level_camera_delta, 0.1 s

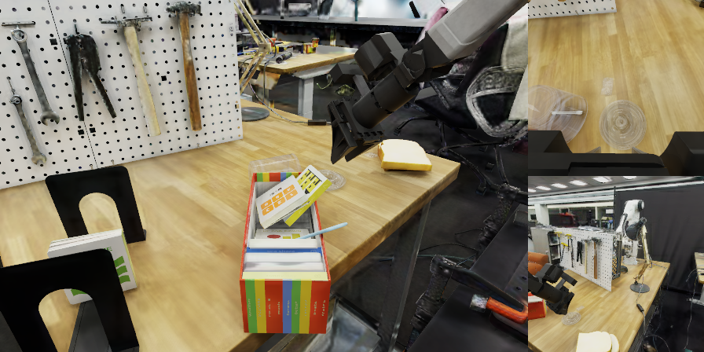R 156 306 627, -49 73 47, 81 18 56, 41. Camera 383, -1 48 88, 100 3 0

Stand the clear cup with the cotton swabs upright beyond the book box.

R483493494486508526499
